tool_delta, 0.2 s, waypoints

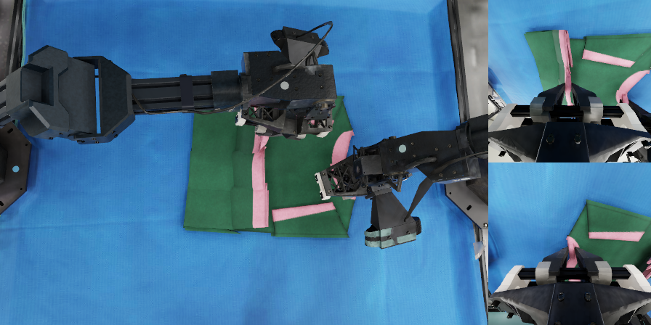R 215 777 138, -5 100 0, -97 -4 -24, 12. L 60 715 219, -26 96 3, 96 26 -5, 11. Camera 792, 3 98 22, 100 -3 0

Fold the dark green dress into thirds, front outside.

R500494507504501501488 L501499487498500500489
